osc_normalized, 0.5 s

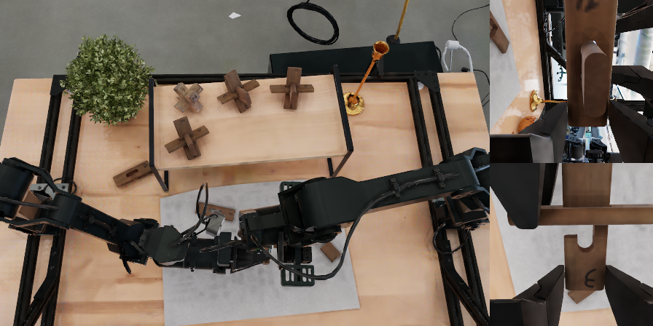R -74 -69 156, -3 7 -100, 100 -3 -3, 28. L -106 -17 151, -6 -100 -8, 0 -8 100, 28. Camera -201 26 926, 35 -2 -94, -2 -100 1

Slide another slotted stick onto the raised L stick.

[0.000, -0.003, 0.003, 0.001, 0.001, 0.000, 1.00, 0.000, 0.000, -0.002, 0.000, 0.000, 0.000, -0.14]
